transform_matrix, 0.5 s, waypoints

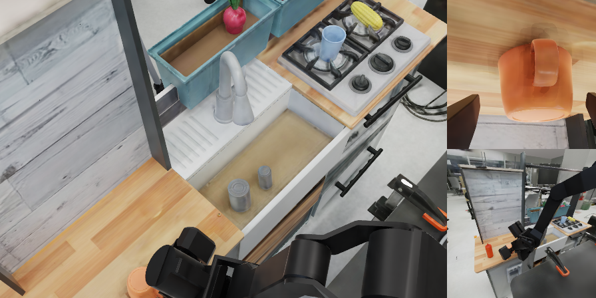R 465 253 152, 64 26 -72, -37 93 0, 71. Camera 223 315 966, 37 -34 -86, -68 -73 0
matrix: -0.673 -0.367 0.642 0.465 -0.262 0.930 0.257 0.253 -0.692 0.005 -0.722 0.152; gripper: 0.071

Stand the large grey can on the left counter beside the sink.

matrix: -0.755 0.146 0.639 0.448 0.374 0.897 0.236 0.205 -0.538 0.417 -0.732 0.220
